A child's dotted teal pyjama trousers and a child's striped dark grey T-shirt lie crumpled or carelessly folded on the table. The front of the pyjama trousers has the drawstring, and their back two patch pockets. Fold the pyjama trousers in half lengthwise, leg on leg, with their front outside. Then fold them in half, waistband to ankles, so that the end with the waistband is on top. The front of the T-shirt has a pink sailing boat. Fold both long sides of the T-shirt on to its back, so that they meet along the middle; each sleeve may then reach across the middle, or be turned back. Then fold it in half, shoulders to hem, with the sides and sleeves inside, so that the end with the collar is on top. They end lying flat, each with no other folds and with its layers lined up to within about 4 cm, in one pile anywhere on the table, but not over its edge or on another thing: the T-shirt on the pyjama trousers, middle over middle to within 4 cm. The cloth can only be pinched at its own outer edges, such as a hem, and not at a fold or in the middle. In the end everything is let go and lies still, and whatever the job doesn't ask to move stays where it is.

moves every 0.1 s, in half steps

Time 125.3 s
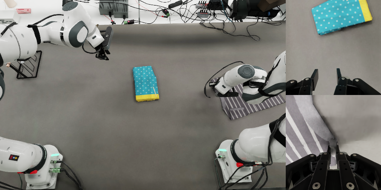C567 R620758374500596526400501497011e636602308 L449713400525597500486504401040e380603302

R498498506
R498498506
R498498506
R498498506
R500498506
R500492508502502502490 L502500500502500500500
R500486510502506502490 L504498498502498500500
R499468518502512500490 L512494494506496500500
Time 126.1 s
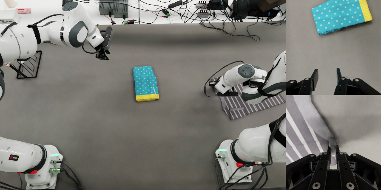C567 R620758376500596527400500500011e636602308 L450713400525597500486504401040e380603302

R499454522504516500490 L520488491508492500500
R501432522504522498490 L528482485512488500500
R507414522506530496490 L533480479514486502500
R512428512504522496490 L521482477512488502500
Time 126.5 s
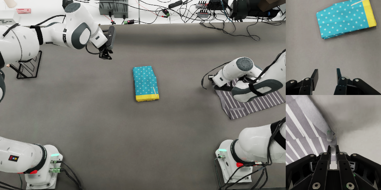C567 R618750382503596528401500513011e633599301 L455712400526596505490508401040e381603301

R512422510506524496490 L521478473514488502500
R510418514506528498490 L519474471516486502500
R509424518506528498490 L517476472516484504500
R501414522506530496490 L525472467518482503500
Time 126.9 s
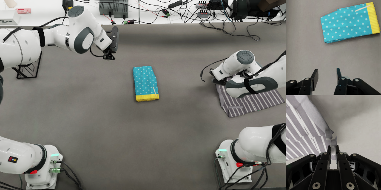C567 R618740384508595529404500528011e629594291 L460709399525596512497513401040e383601298

R495410522506532496490 L531468463520480503500
R489416522506528496490 L527470465520482503500
R477410523508530496490 L527468463520482501500
R469408523508536498490 L527466463522480499500
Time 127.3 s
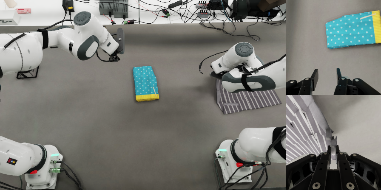C567 R617730386514595528408502540011e626592282 L466705395524595520504520402040e384599294

R469416521506534498490 L519470467520482499500
R463412519506536498490 L519468465520482499500
R459410517506536498490 L519466463520482499500
R460414515506534498490 L517466465520482499500
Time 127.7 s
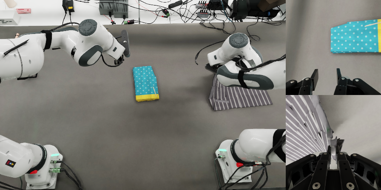C567 R612719387521594526417503555012e623592274 L472702392523592531513529405040e385598289

R455412517506536498490 L519466459520482497500
R453410517506536498490 L521464457522482495500
R457414517506534498490 L517466457520482495500
R455412519508536498490 L517464453520482493500
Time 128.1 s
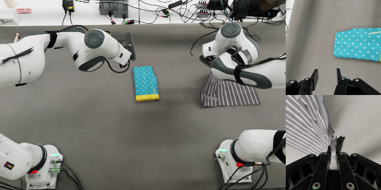C567 R605705387528593523429504570011e621592269 L478697387520588543523538410040e385596285

R453410519508536498490 L516464450520484491500
R455416519508534498490 L513466452518484491500
R453414517508534498490 L512464448518484491500
R452412515510536498490 L512464444520484491500
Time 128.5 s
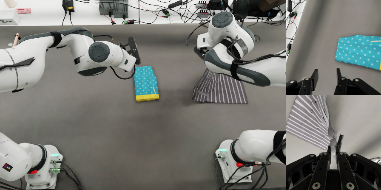C567 R599694386535591521442504581011e619592268 L483693382520583552532545416040e385595281

R456420515508532500490 L510466446518486493500
R452418513508530500490 L510464442518486493500
R452418511506530500490 L508464442518484491500
R454426511506528500490 L506466446518486493500
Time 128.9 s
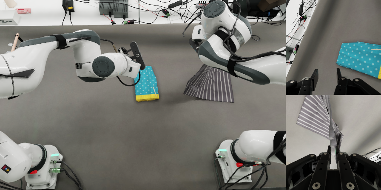C567 R593681384540590518454502589011e618592267 L487688376519577561540550423040e384594277

R450426508506526500490 L504466440518486491500
R446426506504526502490 L504466438520486491500
R448434508502524502490 L502468440518486491500
R446432506502524504490 L500468438518486491500
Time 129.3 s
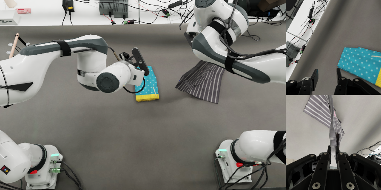C567 R586670381544588516465501594011e617592268 L490684370518571568548555431040e383593273

R446432504502522504490 L500466436520486491500
R450438504500520504490 L498468440520488491500
R448434500500520504490 L496468438520488489505
R444432500502522502490 L494468436520488489505
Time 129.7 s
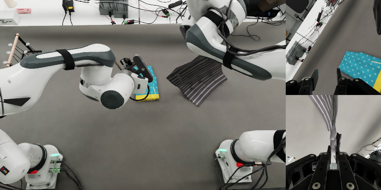C567 R580660376547587512473501596011e617592271 L492680363516563576555558440042e383592269

R448436502502522502490 L492470440520490489500
R446434504502522502490 L490470436520490489500
R446432506502522502490 L490468434522490487500
R452436513502520500490 L488470440520490489500
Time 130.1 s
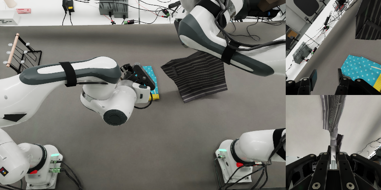C567 R572650370548587507482502598011e616593275 L493677355515556582562559449045e382592265

R450436510504518500490 L488470438522492487500
R448438510504518498490 L490468436522492487500
R452444513504516498490 L488472442520492487500
R446448506504514500490 L488472442520494487500
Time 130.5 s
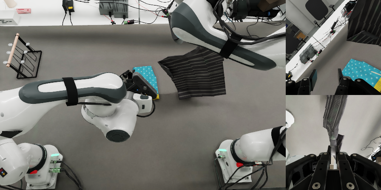C567 R565640364551586504489502599011e614594282 L494673347513547587568559458045e381592262

R442450504504514500490 L490472444520494487500
R446456506504512500490 L487474452520496489500
R446462504504512500490 L489476454518496491500
R450472508504510502490 L489480460516498490500
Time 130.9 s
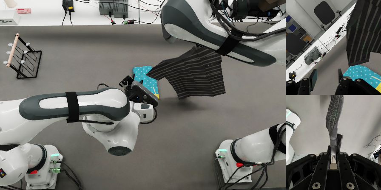C567 R557633357552585503492501600011e611596288 L495670341512539591573559465045e381592260

R454478513504510502490 L489482466514498492500
R463486521504508502490 L489486472512500492500
R469490523504508502490 L489488476510500494500
R473494525504508502490 L489490478510502494500
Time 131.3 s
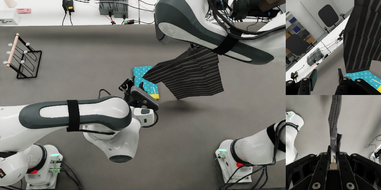C567 R552630353553585503493501600011e607598291 L495668338511536593576558469045e381592259

R477494527504508502490 L489490480510502496500
R479496527504508502490 L489492480508502496500
R481498529504508502490 L489492480508502496500
R485502532504508502490 L488492484508502496500
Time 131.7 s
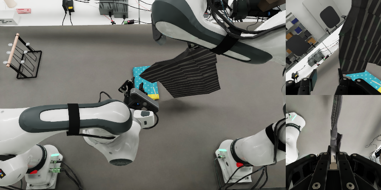C567 R550628351553585502494501600011e605599293 L495668336511534594577557470045e381592258

R485502534504508502490 L488492484508502498500
R485502532504508502490 L490494484508502498500
R485502532504506500490 L490494484506502498500
R487504534504506502490 L490496484506502498500
